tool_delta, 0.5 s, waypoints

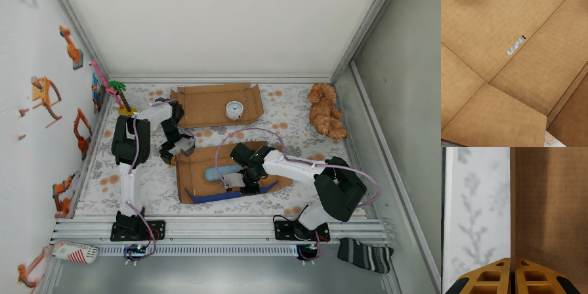R 89 897 319, -22 96 -14, -16 11 98, 2. L -163 914 477, 24 86 -46, -62 -23 -75, 93. Camera 946, 0 87 50, 100 0 0

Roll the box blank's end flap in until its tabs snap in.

R509515496489504499498 L545511501524504494499
